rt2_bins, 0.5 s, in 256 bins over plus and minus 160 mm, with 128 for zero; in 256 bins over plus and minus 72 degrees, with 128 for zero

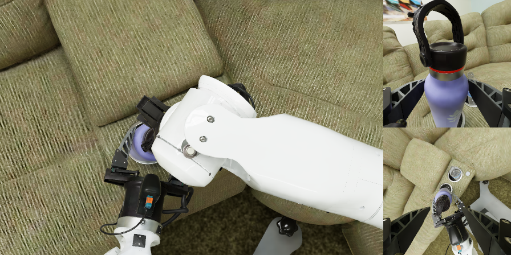R 439 -50 314, 33 8 -94, -70 -64 -30, 70. L 488 -20 184, 93 -36 -12, -38 -89 -25, 73. Camera 203 -24 1039, 32 -8 -94, -23 -97 0

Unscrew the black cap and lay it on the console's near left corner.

0 129 138 127 129 128 124 36 127 124 129 122 124 131 156
